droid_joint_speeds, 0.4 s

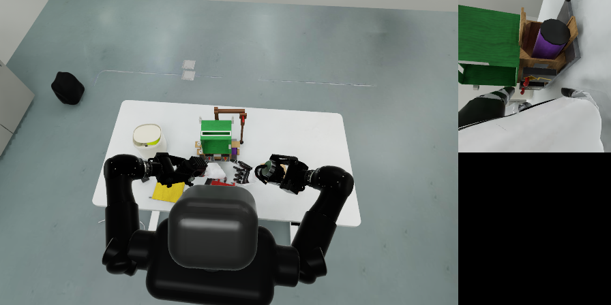R joints 87 -25 -24 89 77 -21 -5, 430 -38 24, 64 76 -15, 0 -19 -98, 62, tips -26 124 205, -30 196 211, -39 127 163, -60 130 156, -82 134 150. L joints -82 18 17 -86 76 -17 12, 331 37 -17, -46 -3 -89, 62 -72 -30, 85, tips 27 95 188, 24 210 191, 37 127 148, 58 132 141, 79 136 135. Camera -81 -48 1099, 47 2 -88, 4 -100 -1

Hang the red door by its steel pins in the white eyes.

[0.00, 0.00, 0.00, 0.00, 0.00, 0.00, 0.00, 0.29, 0.000, 0.000, 0.000, 0.000, 0.000, 0.000, 0.000, 0.000, 0.000, 0.000, 0.000, 0.000, 0.000, 0.000, 0.000, 0.00, 0.03, 0.00, -0.08, -0.01, 0.02, 0.06, 0.03, 0.000, 0.000, 0.000, 0.000, 0.000, 0.000, 0.000, 0.000, 0.000, 0.000, 0.000, 0.000, 0.000, 0.000, 0.000]
